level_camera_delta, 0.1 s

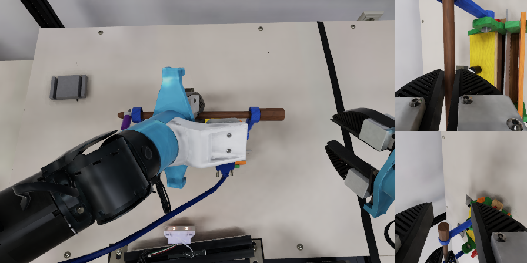R 223 408 145, -35 56 75, 7 81 -58, 45. L 0 417 181, 32 76 56, 0 60 -80, 12. Camera 619, 0 94 34, 100 0 0

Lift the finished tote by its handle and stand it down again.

R500500500 L502510503502500499488
